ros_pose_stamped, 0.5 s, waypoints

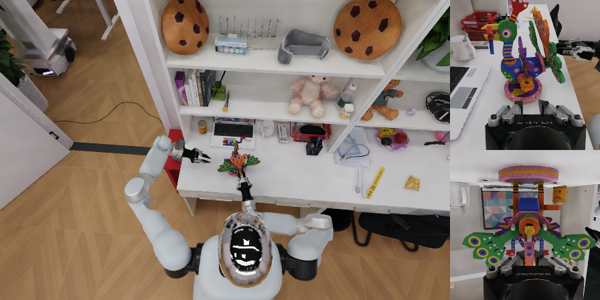R 515 -34 149, 97 21 12, -21 98 0, 17. L 585 153 141, -1 -83 -55, -100 1 1, 28. Camera -86 42 1442, 49 1 -87, 0 -100 -1
right_pose: {position: {x: 0.5146, y: -0.0337, z: 0.1490}, orientation: {x: -0.071, y: 0.658, z: 0.080, w: 0.745}}
right_gripper: {position: 0.0175}
left_pose: {position: {x: 0.5847, y: 0.1529, z: 0.1413}, orientation: {x: 0.621, y: -0.624, z: 0.330, w: 0.339}}
left_gripper: {position: 0.0277}

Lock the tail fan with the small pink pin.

right_pose: {position: {x: 0.5137, y: -0.0342, z: 0.1447}, orientation: {x: -0.072, y: 0.661, z: 0.078, w: 0.743}}
right_gripper: {position: 0.0000}
left_pose: {position: {x: 0.5847, y: 0.1530, z: 0.1413}, orientation: {x: 0.621, y: -0.624, z: 0.331, w: 0.339}}
left_gripper: {position: 0.0281}
